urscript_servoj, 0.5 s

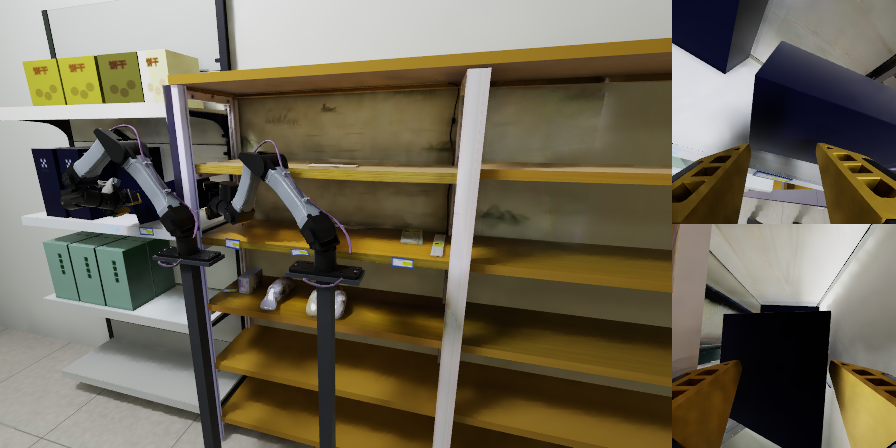R joints 66 140 80 67 5 88, 268 344 114, 48 87 13, 8 10 -99, 84. L joints 88 128 93 -67 70 66, 169 614 90, 94 -10 -33, 11 -82 56, 60. Camera -828 -508 359, 92 28 -26, 28 -96 0
servoj([1.1570, 2.4422, 1.3956, 1.1761, 0.0902, 1.5420]) # right
rq_move(24) # right
servoj([1.5319, 2.2257, 1.6278, -1.1755, 1.2227, 1.1520]) # left
rq_move(90) # left

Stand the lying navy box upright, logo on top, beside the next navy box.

servoj([1.1567, 2.5788, 1.5963, 1.2200, 0.0246, 1.5371]) # right
rq_move(47) # right
servoj([1.5692, 1.9359, 1.1945, -1.0808, 1.3094, 0.9643]) # left
rq_move(67) # left
